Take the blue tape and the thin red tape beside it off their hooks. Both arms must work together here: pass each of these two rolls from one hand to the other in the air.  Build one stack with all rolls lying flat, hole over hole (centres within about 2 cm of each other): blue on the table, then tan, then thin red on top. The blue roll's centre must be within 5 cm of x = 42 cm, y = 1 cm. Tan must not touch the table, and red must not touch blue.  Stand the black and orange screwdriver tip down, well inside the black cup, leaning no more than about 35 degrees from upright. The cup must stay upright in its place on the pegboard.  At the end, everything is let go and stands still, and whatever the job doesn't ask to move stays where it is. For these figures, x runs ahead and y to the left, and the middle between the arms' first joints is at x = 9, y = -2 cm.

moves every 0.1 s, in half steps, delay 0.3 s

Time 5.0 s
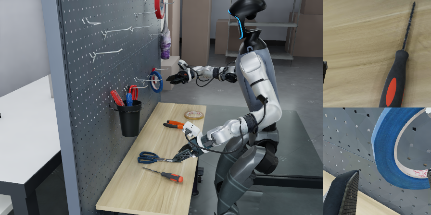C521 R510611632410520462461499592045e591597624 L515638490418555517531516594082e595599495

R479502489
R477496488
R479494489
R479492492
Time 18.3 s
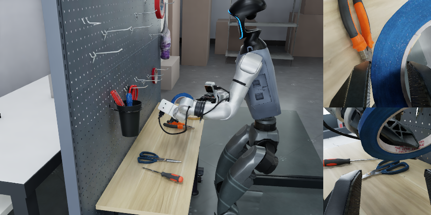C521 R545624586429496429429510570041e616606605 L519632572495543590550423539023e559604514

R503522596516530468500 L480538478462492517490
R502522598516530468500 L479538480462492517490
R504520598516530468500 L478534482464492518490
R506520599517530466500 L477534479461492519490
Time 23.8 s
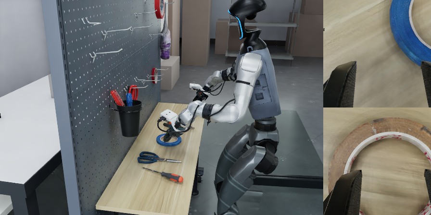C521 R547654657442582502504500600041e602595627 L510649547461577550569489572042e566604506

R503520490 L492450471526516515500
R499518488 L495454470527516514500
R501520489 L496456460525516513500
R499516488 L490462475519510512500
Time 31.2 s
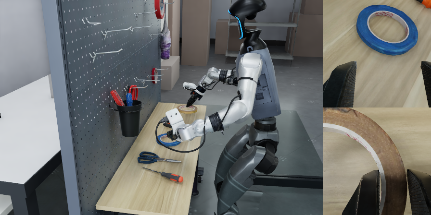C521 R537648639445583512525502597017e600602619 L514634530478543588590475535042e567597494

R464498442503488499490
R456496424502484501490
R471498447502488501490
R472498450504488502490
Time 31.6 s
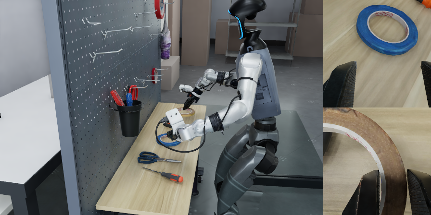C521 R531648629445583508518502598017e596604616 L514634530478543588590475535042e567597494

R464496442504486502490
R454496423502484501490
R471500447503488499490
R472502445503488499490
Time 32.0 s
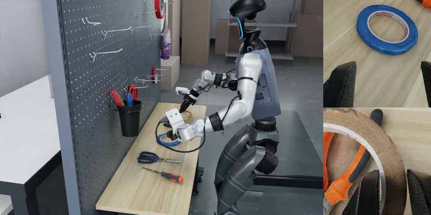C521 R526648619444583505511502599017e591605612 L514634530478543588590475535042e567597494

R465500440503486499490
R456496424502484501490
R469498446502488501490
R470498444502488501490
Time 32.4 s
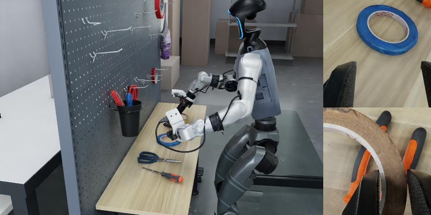C521 R520648610445583501504501600017e586605608 L514634530478543588590475535042e567597494

R462496438503486504490
R452494422503484504490
R467496441501486503490
R470506449504488502490
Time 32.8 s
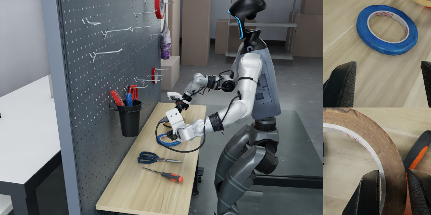C521 R515648600445584498497501600017e580604604 L514634530478543588590475535042e567597494

R470514449503488504490
R465516444503488504490
R472514450503488504490
R480516468503492504490
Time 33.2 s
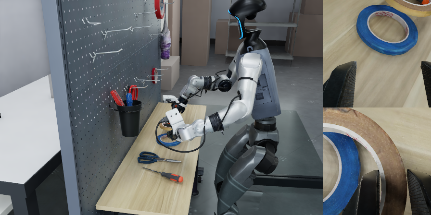C521 R510649591446584494491501600017e575602600 L514634530478543588590475535042e567597494

R488520480503494504490
R489518486500494504490
R488512485500494504490
R487506482502494505490
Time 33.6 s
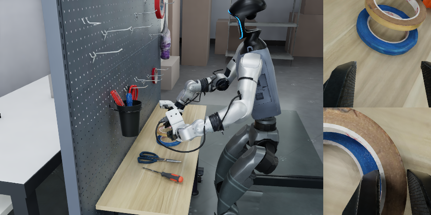C521 R507653586446584493488501599017e571600596 L514634530478543588590475535042e567597494

R488506483502494505490
R488506485502494505490
R488504485502494505490
R488500485500494504490
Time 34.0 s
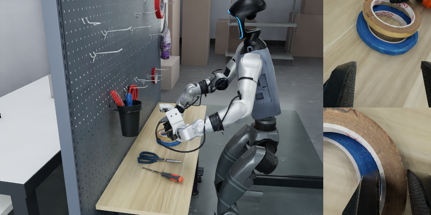C521 R507658585446584493488501599017e570599595 L514634530478543588590475535042e567597494

R489494486500494504490
R491492487501494503490
R491490487503494504490
R491492487503494504490
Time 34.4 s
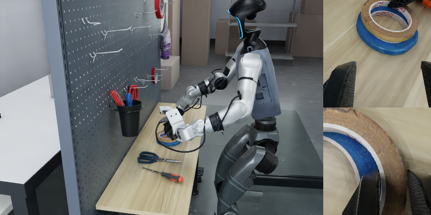C521 R506660585446584493488501599017e569598594 L514634530478543588590475535042e567597494

R491490487503494504490
R493492487
R495494493
R495494497
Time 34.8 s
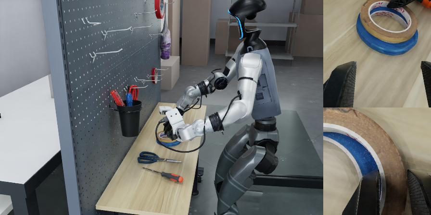C521 R506660585446584492487501599017e568598594 L514634530478543588590475535042e567597494

R496496498
R498498499
hold
hold
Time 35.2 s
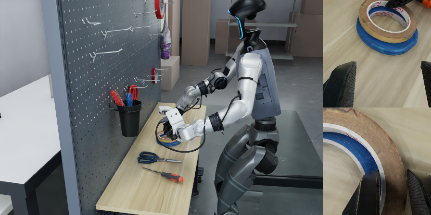C521 R505659584445583492486500599017e568598594 L514634530478543588590475535042e567597494

R504500496
R509502491
R513502488
R516506490
R510504494
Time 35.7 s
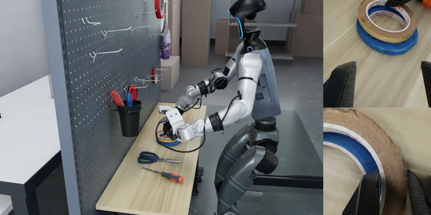C521 R505658583444583492485500599017e568598594 L514634530478543588590475535042e567597494

R506504496
R504504500
R506504501
R506504501
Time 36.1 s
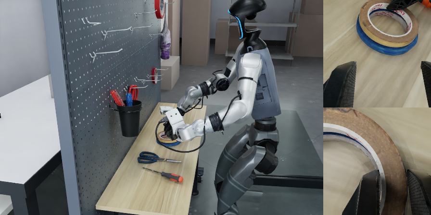C521 R507658581444583491485500599017e570599593 L514634530478543588590475535042e567597494

R504504500
R504504502
R504504502
hold
hold
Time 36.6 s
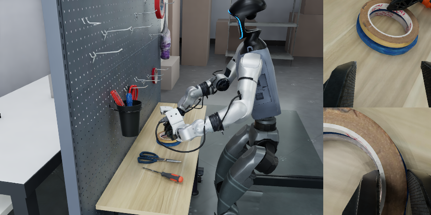C521 R507658581444583492485500599017e570599593 L514634530478543588590475535042e567597494

R502502501500500500515
R502500501500500500515
R500500500500500500513
hold
hold
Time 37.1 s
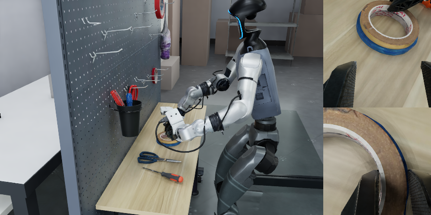C521 R507659581445583492485500599024e570600593 L514634530478543588590475535042e567597494

hold
hold
hold
hold
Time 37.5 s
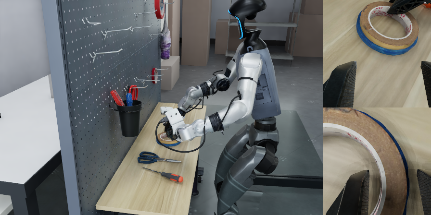C521 R507659581445583492485500599031e571600593 L514634530478543588590475535042e567597494

R498474499
R500450500
R504418513498504508500
R515404532499508515500
R518414554502512523500
R518430563501514530500
R515452559500514527500
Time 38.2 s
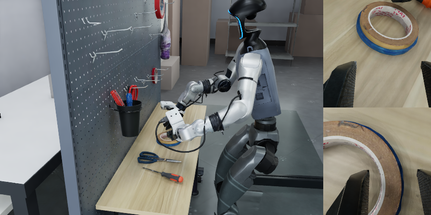C521 R508650582443582493485499599031e574602595 L514634530478543588590475535042e567597494

R514454561501514530500
R514452565502516532500
R513456563501514530500
R512452564501514530500
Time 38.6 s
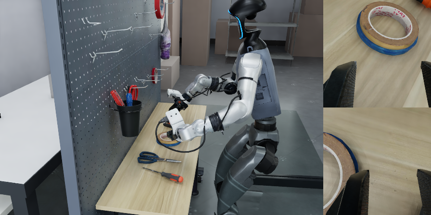C521 R511640593431573499493495600031e583606600 L514634530478543588590475535042e567597494

R516452571503516530500
R518458567503516529500
R518456567503516530500
R519454573504516531500
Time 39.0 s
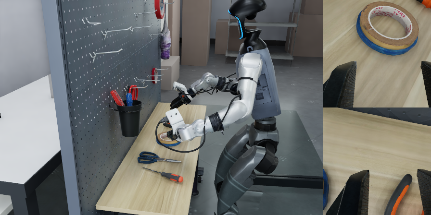C521 R514634604421561506503493600031e592608604 L514634530478543588590475535042e567597494

R518456572503516529500
R519454573504516531500
R522454576504516531500
R523458574503516529500
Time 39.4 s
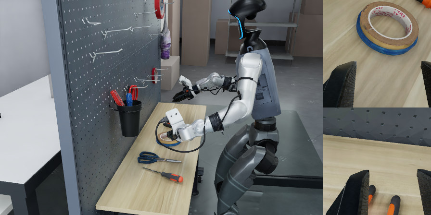C521 R517627614413547515513493599031e601608606 L514634530478543588590475535042e567597494

R522458576505516530500
R526460578503518529500
R527464574504516527500
R528462577504516527500
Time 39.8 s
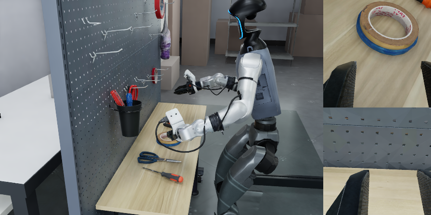C521 R520620625408531523522494597031e606607607 L514634530478543588590475535042e567597494

R529464575504516527500
R529466571503516524500
R525476553503512517500
R522482545503510513500
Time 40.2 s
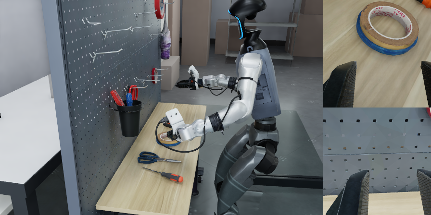C521 R523614636406515531531497595031e609607607 L514634530478543588590475535042e567597494

R520486539502510510500
R520486539502510510500
R519486534502508510500
R516488530502506510500
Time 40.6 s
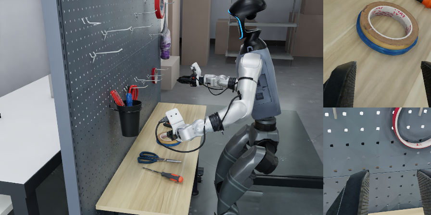C521 R525610644407504537537499593031e609607607 L514634530478543588590475535042e567597494

R515490528501506507500
R515490528501506507500
R516490526502506505500
R514488525502506505500
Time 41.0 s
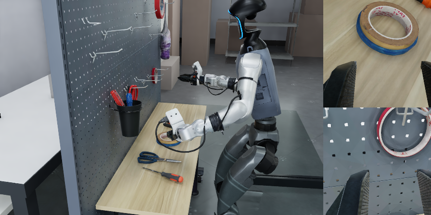C521 R527608648408499540540500592031e609607607 L514634530478543588590475535042e567597494

R512492520503506504500
R512494515
R512498513
R510498512
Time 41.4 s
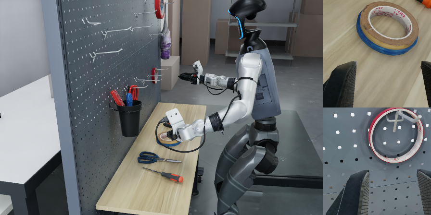C521 R527607651409496542542502591031e609607608 L514634530478543588590475535042e567597494

R510500512
R511500510
R509500509
R506500505
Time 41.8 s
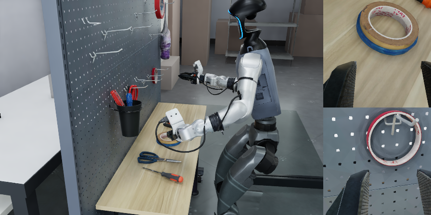C521 R527606651409495542542502591031e608607608 L514634530478543588590475535042e567597494

R503500504
hold
hold
hold
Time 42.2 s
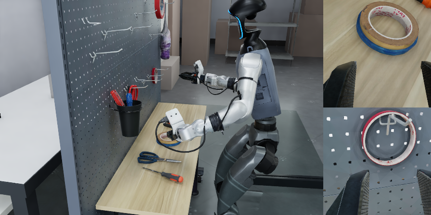C521 R528606652410495543543501590031e608607608 L514634530478543588590475535042e567597494

hold
R480504504493500496500
R460506509487500494500
R436512512479500487500
R425520516477500484500
R436522511479500485500
R436526511479500485500
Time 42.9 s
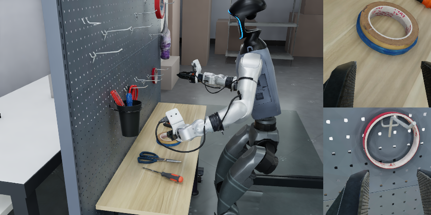C521 R524606653410497543543504590031e605607610 L514634530478543588590475535042e567597494

R429522511479500485500
R432518511480500486500
R438520511484500487500
R445518511489500490500
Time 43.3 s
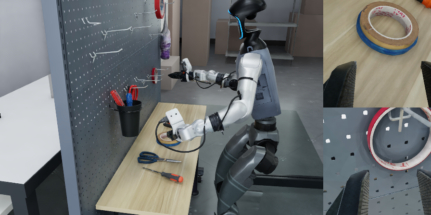C521 R512608656410509543544512589031e594605613 L514634530478543588590475535042e567597494

R448512510493500492500
R455508504496498494500
R462504503
R468500502
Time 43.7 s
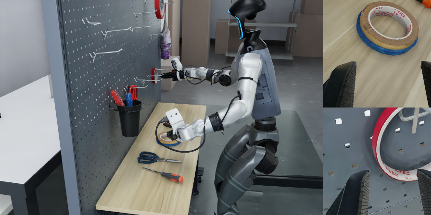C521 R502610659411518543546518587031e582600616 L514634530478543588590475535042e567597494

R472496502
R473494500
R474490498
R474490498
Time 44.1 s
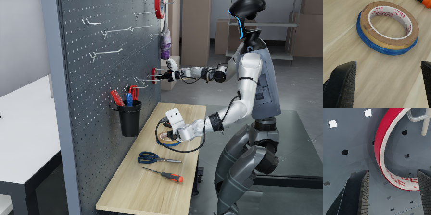C521 R497612660412521542546519587031e576596617 L514634530478543588590475535042e567597494

R474490498
R479490498
R487490495
R489488495
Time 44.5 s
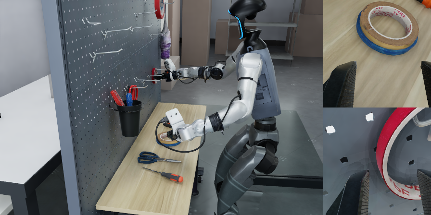C521 R494612661412522542546519586031e572593617 L514634530478543588590475535042e567597494

R488482492505496503500
R488484492
R488484492
R490488493
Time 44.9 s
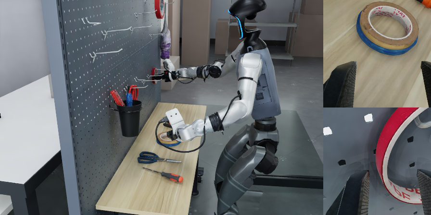C521 R493613661412522542547519586031e570591617 L514634530478543588590475535042e567597494

R493492496
R495496497
hold
hold
